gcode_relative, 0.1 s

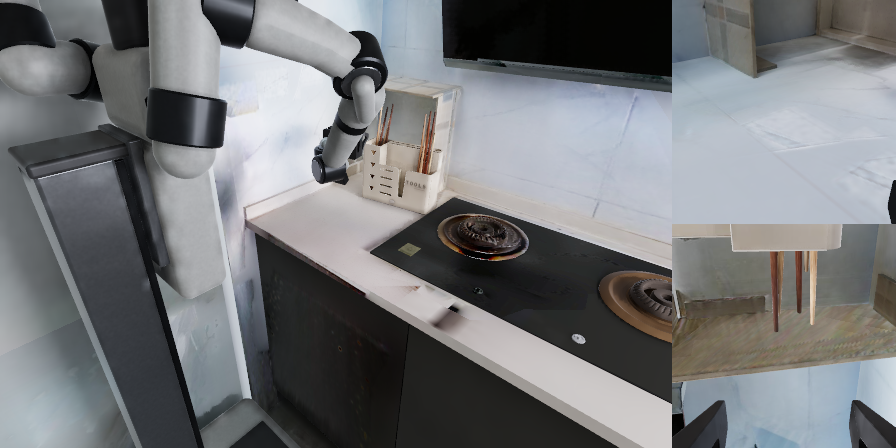R 535 48 229, 98 18 0, -18 98 1, 50. L 401 156 502, 79 2 -61, -61 1 -79, 89. Camera -265 -654 557, 62 61 -49, 70 -72 -1

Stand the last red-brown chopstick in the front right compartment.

T1 G91 G1 X-14.3 Y-11.7 Z10.3 A-0.8 B5.9 C0.2 S89.7
